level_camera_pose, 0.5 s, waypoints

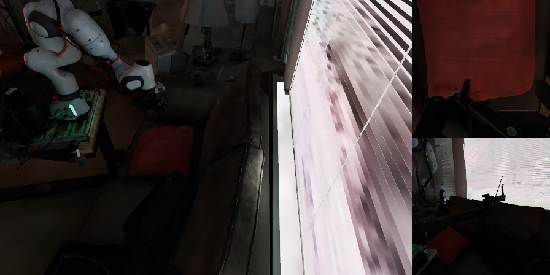R -313 906 1143, 0 100 0, -98 0 20, 89. Camera 1218, 0 68 73, 100 0 0
R422726536500600500402500520089

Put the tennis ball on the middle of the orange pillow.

done
